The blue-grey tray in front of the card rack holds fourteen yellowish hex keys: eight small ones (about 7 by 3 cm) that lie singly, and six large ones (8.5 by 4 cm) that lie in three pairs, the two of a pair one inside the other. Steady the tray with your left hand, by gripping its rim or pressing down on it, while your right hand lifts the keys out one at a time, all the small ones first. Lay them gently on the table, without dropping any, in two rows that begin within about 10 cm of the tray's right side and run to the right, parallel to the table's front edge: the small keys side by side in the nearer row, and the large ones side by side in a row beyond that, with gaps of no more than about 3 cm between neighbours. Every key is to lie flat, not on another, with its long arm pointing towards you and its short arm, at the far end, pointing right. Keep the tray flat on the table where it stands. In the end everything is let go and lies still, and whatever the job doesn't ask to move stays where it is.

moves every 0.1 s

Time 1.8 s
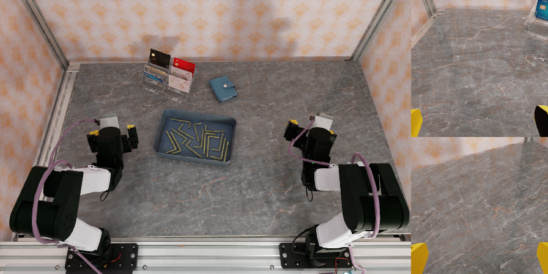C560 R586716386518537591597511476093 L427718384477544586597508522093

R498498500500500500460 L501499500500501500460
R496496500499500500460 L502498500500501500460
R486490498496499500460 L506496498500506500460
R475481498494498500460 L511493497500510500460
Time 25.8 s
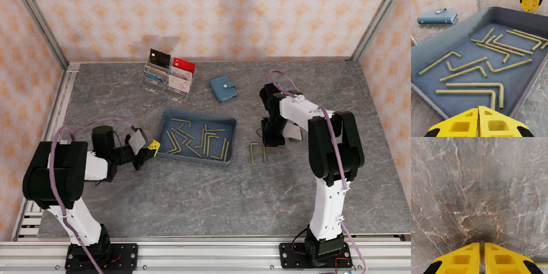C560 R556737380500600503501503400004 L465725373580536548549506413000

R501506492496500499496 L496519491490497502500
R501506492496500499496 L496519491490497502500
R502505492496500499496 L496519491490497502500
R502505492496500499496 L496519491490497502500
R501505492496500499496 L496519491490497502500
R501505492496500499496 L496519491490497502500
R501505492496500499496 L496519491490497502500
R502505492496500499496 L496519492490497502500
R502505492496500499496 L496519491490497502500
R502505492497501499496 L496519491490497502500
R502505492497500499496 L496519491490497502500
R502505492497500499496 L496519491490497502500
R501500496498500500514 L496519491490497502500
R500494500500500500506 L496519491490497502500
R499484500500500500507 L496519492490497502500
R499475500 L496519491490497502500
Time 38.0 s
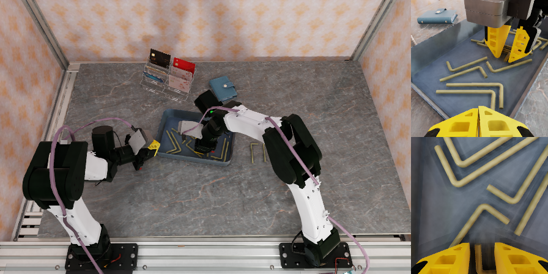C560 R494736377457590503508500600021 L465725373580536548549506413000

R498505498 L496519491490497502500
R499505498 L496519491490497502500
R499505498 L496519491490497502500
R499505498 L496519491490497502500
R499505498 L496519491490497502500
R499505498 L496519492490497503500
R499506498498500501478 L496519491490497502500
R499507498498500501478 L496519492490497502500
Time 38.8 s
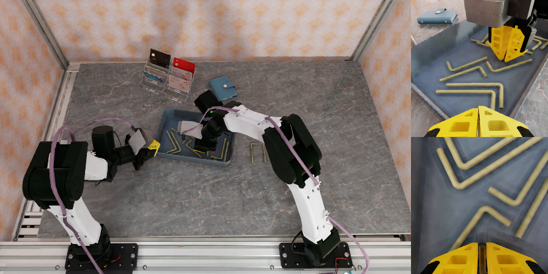C560 R494736376456590503507501600006 L465725373580536548549506413000

R500506498499500500493 L496519491490497502500
R500507498 L496519491490497502500
R501507498 L495519491490497502500
R501507498 L495519491490497502500
R501507498 L496519491490497502500
R501507498 L496519491490497502500
R501507498 L496519491490497502500
R501507498 L496519491490497502500
R501507498 L495519491490497502500
R501507498 L496519491490497502500
R500494499 L496519491490497502500
R500481500500500500497 L496519491490497502500
R505454496498503498497 L495519492490497502500
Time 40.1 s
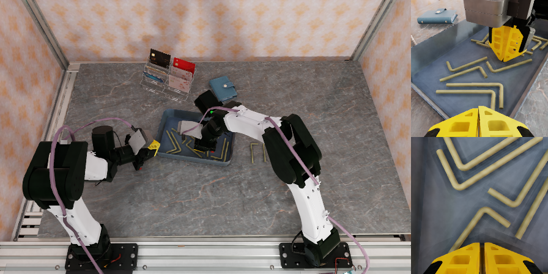C560 R494736376456590502507501600004 L465725373580536548549506413000

R510427493495507496497 L496519491490497502500
R510416503500514500497 L496519491490497502500
R509413513506521504497 L496519492490497503500
R520428514508532506496 L496519491490497502500
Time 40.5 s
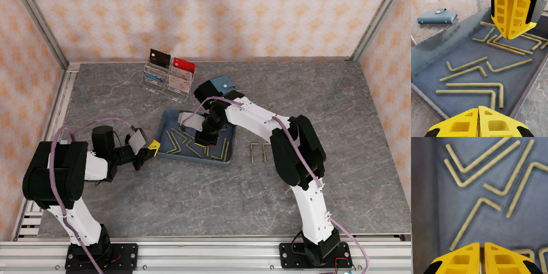C560 R496724377460592504519504598004 L465725373580536548549506413000

R528442515508541506496 L496519491490497502500
R542456513507552505496 L496519491490497502500
R550462516507560505496 L495519491490497502500
R558462517509567505496 L496519491490497502500
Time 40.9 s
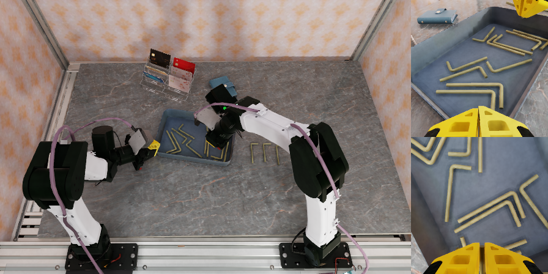C560 R509722375470594519561503579004 L465725373580536548549506413000

R562460517511571505496 L496519491490497503500
R565459515513574505496 L496519491490497502500
R567461513514576504496 L496519491490497502500
R569464510514576503496 L496519491490497502500
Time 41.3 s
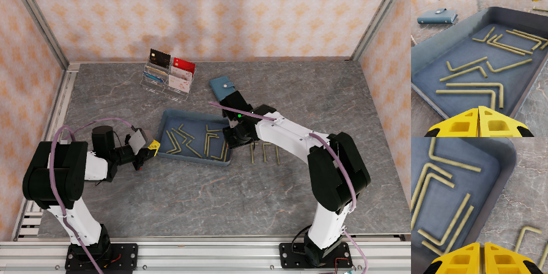C560 R528720376493593536597498524004 L465725373580536548549506413000

R571466506512576502496 L496519491490497502500
R574469500511576500496 L496519491490497502500
R575469496510575499496 L496519491490497502500
R572468496510574499496 L496519491490497502500
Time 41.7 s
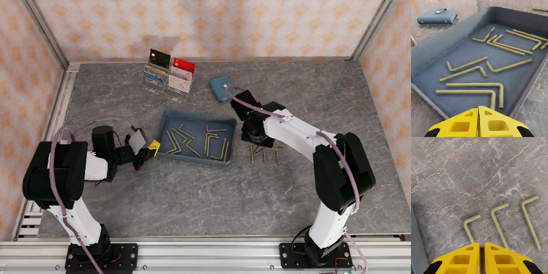C560 R548719376522592534589496454004 L465725373580536548549506413000

R568468497510572498496 L496519491490497503500
R563474500509568498496 L496519492490497502500
R559482499506563497496 L496519492490497502500
R552495500506554498496 L496519491490497502500
